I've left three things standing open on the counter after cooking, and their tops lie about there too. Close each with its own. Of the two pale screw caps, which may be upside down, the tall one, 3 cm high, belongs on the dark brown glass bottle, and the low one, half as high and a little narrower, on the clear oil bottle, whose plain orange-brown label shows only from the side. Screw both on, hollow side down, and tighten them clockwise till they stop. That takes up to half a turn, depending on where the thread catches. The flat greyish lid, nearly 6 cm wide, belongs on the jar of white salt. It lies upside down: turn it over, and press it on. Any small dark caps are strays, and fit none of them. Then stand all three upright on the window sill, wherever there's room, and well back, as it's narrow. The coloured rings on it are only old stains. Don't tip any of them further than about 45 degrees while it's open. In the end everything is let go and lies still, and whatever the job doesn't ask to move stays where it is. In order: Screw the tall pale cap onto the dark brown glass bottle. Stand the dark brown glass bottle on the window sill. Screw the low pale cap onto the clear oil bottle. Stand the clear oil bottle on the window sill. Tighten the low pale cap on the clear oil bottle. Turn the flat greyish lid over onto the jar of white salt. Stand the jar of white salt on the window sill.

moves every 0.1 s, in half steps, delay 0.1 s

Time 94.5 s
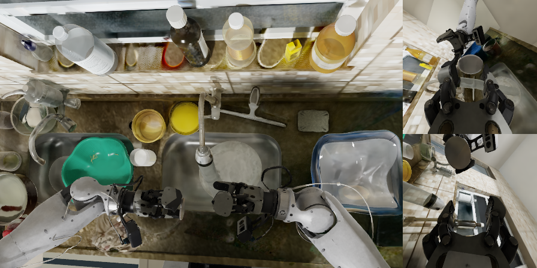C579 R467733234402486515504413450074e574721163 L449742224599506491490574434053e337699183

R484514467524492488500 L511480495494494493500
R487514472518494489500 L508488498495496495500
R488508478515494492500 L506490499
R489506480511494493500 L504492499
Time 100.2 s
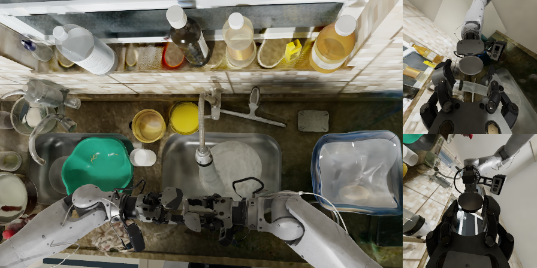C579 R450738223400500504497430429054e571720170 L451737223600500496497571429075e334700180

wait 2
R522502499501498498500 L480502501
R543504498503498495500 L457502502
R540510503508496490500 L441510510497492497500
R522516499512490483500 L433520514493486496500
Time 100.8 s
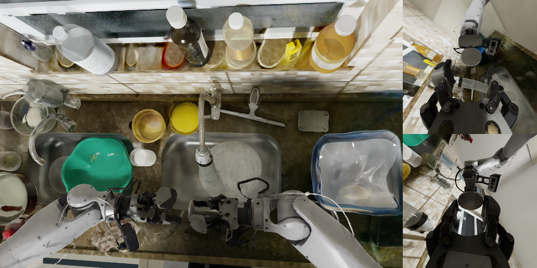C579 R454739222400504501497431428054e572720168 L446738224600501497497570429075e332702177

R514516497512488483500 L439524511493486496500
R509518494515486478500 L452532514490478492500e463550458
R506526492518482473500 L461546518483470490500e466556461
R504524493520480472500 L465556517481468488500
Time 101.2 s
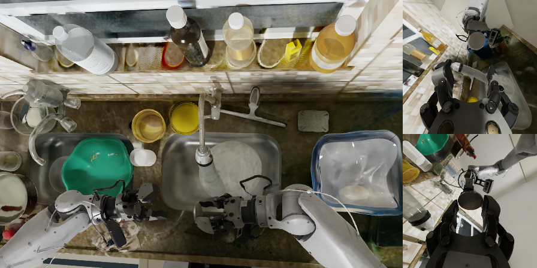C579 R457744221402519492494439421054e571718168 L435745227599497511510566425075e324709169

R505522495520480472500 L467556516481470488500
R505522495520480472500e486486520 L466556514481470488500
R505522495520482472500e484488518 L465556515481468490500
R504522493520482472500 L466558514479468491505
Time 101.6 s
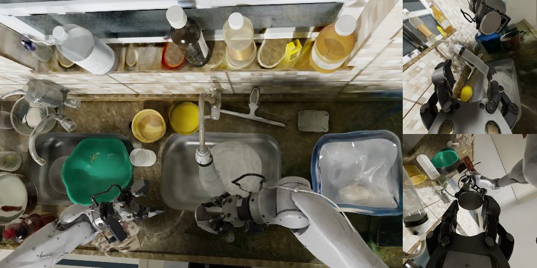C579 R458749219410540482495452413054e568713172 L428756231594492534533554423075e321717165

R504522493520480471500 L468556514479468489505
R504520493520480471500 L468556514481470488500e494530493
R504520493520480472500 L468556514481470490500e498528499
R504520493520480472500 L466556514481468490500
